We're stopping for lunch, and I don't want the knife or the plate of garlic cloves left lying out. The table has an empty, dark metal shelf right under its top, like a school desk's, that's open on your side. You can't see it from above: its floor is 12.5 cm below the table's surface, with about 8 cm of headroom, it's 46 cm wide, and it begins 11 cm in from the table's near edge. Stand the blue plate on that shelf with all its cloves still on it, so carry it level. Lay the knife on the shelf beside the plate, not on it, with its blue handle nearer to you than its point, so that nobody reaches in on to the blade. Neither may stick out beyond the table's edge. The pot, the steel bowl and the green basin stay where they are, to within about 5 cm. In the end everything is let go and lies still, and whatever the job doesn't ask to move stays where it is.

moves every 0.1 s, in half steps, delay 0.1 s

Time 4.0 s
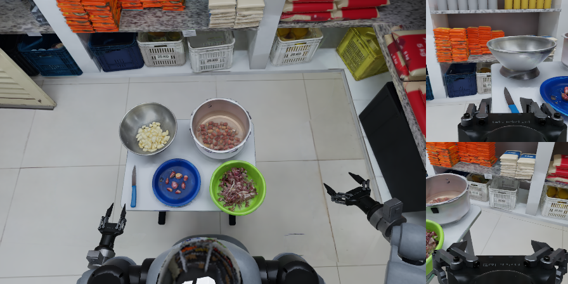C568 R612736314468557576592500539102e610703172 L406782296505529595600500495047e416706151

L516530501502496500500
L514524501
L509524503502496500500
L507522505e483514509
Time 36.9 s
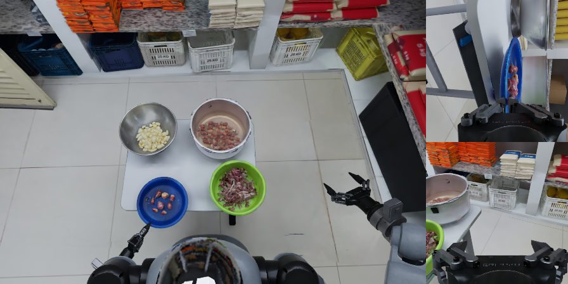C568 R612736314468557576592500539102e610703172 L437794278547527584513404524006e399703158

L483504471
L483502471
L485502474
L485504474
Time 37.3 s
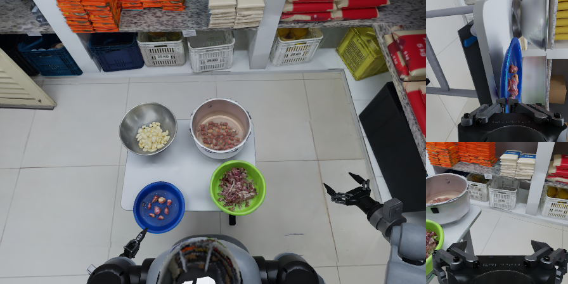C568 R612736314468557576592500539102e610703172 L434794273547528584513404524006e399700158

L485504472
L483504471
L483502471
L485504470500498500495e513492492
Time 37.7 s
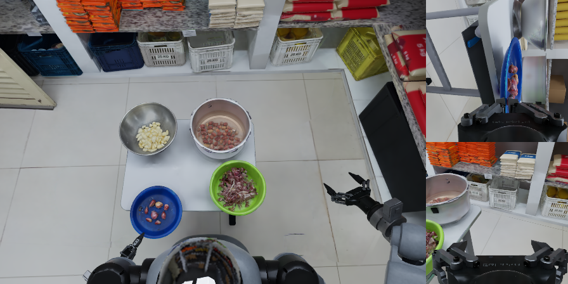C568 R612736314468557576592500539102e610703172 L431794267547527584513404524006e399697157

L485504472e515492491
L483504473
L483502473
L485504472
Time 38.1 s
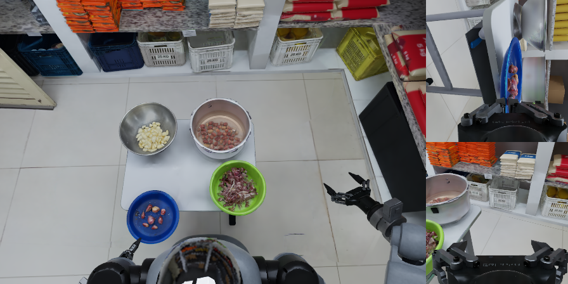C568 R612736314468557576592500539102e610703172 L428794263547527584512404524006e400695156

L485504472
L485502470
L483502471e513492492
L483504471e515496491
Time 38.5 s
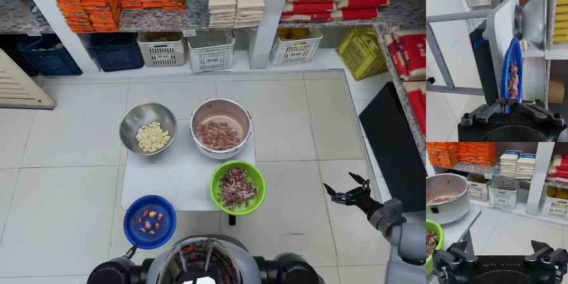C568 R612736314468557576592500539102e610703172 L426793257547527584512404524006e400693156

L483504473
L485504470
L485502472500498500495
L483504473
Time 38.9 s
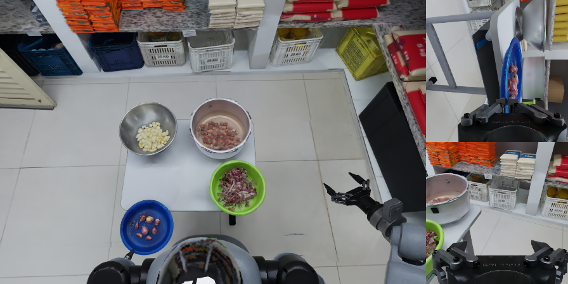C568 R612736314468557576592500539102e610703172 L423793252546527584512404524006e402692155

L485504470
L485506470
L485506470
L483506471e511498494
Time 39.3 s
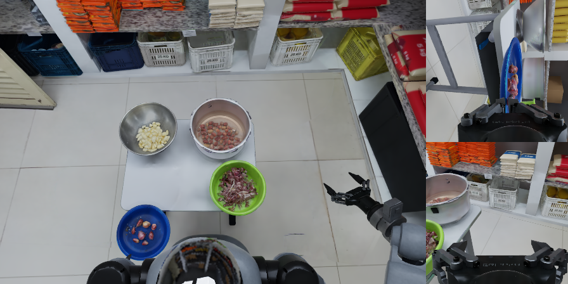C568 R612736314468557576592500539102e610703172 L420794247546527585512404524006e402691155

L485506470e513498494
L483504473500496502495
L485504474
L488514476
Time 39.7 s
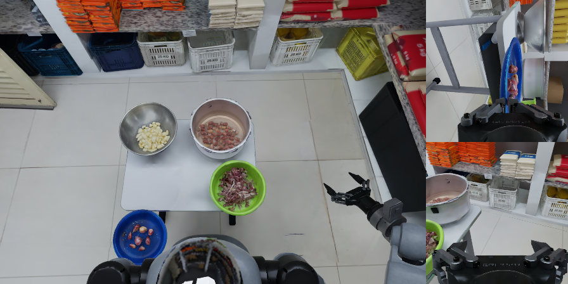C568 R612736314468557576592500539102e610703172 L417794241545527585512404523006e403692154

L490522477
L493526481
L491526481
L490526479
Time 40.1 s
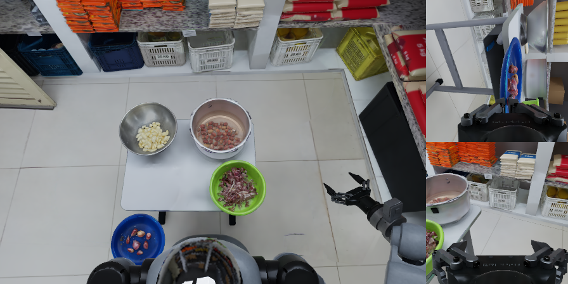C568 R612736314468557576592500539102e610703172 L415798238545527585512404524006e403694154

L492526479
L492526479
L493520485
L496524491
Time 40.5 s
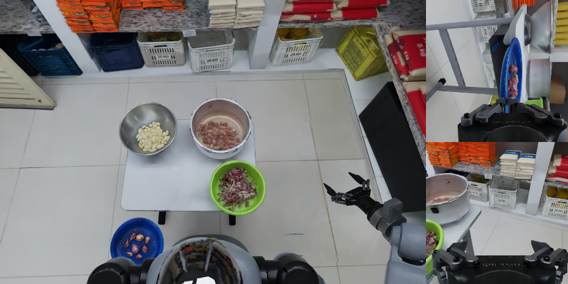C568 R612736314468557576592500539102e610703172 L413802235545527585513404524006e403698155

L501528496
L504532497500498500495
L502530498
L503532495
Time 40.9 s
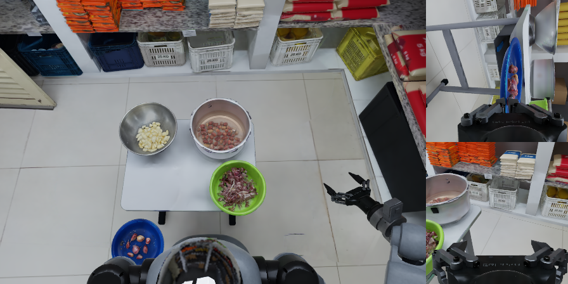C568 R612736314468557576592500539102e610703172 L413807234544527586513404524006e403703156

L501532496
L503532495
L504530497
L507526503
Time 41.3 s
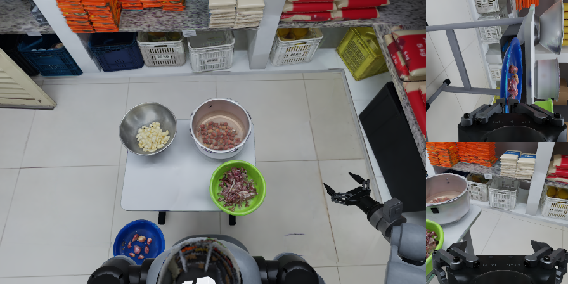C568 R612736314468557576592500539102e610703172 L413813234544527586513404524006e403708157

L510524508
L512526510
L512528512
L512528512
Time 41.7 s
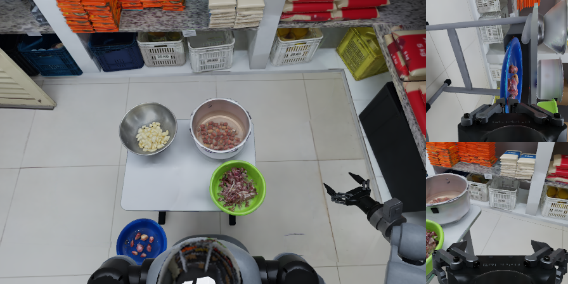C568 R612736314468557576592500539102e610703172 L415818236544527586512404524006e404713158

L512526512498498498495
L514526510
L512522508
L513514514
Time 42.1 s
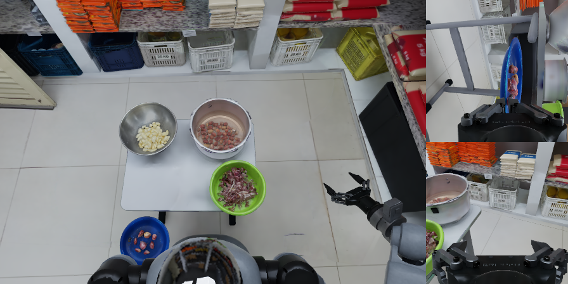C568 R612736314468557576592500539102e610703172 L417822239543527586512404525006e405717159

L516510520
L521506525
L521504527
L521502525
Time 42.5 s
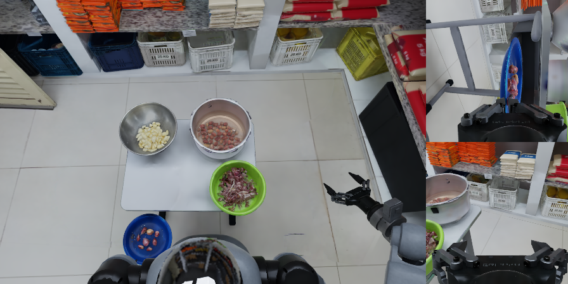C568 R612736314468557576592500539102e610703172 L420825243543528586512404525006e406719160

L521502525
L521504527
L519504525
L518502523
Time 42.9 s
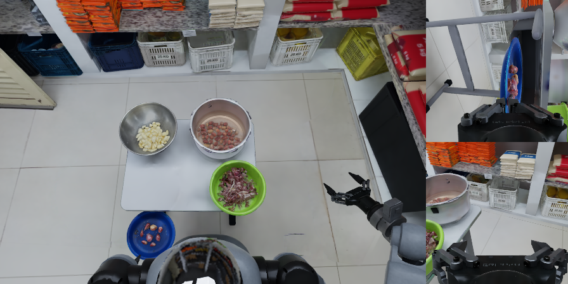C568 R612736314468557576592500539102e610703172 L423825248543528586512404525006e407720160

L520502523
L521500527
L521500527
L521500527
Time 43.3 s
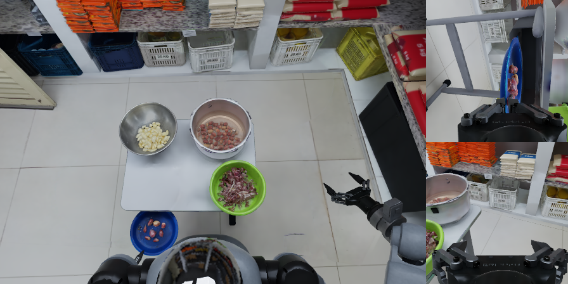C568 R612736314468557576592500539102e610703172 L426826253543528586512404525006e408722160

L521500527
L521500527
L519500525
L519500525
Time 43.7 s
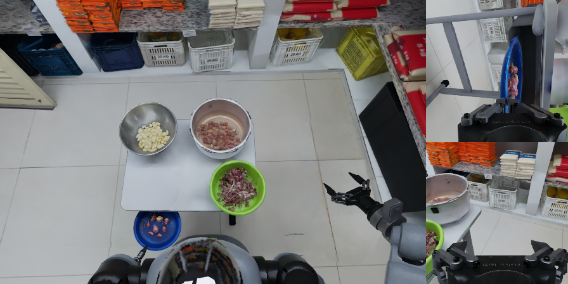C568 R612736314468557576592500539102e610703172 L429826257543528586512404525006e409723160

L519500527
L521500527
L521500527
L521500527
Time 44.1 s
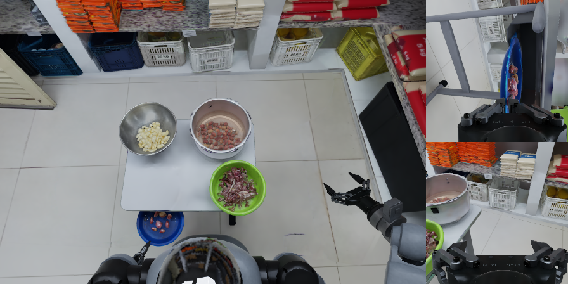C568 R612736314468557576592500539102e610703172 L433827263543528586512404525006e411725161

L521500527
L521500527
L521500525e495508507
L521500525e493508507
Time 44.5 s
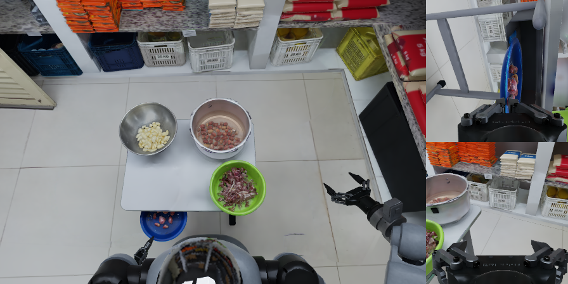C568 R612736314468557576592500539102e610703172 L435827267543528586512404525006e412727161

L521500525
L519500527
L519500527
L521500527
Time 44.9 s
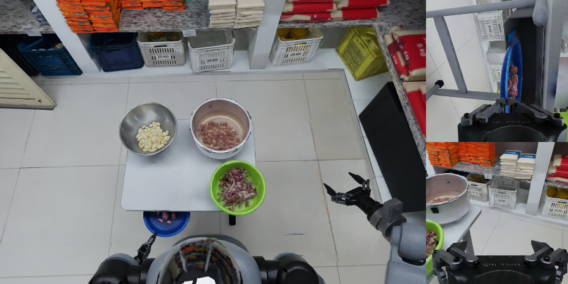C568 R612736314468557576592500539102e610703172 L439827273543528586512404525006e411729163

L521500527
L519498527
L519498525
L519500527
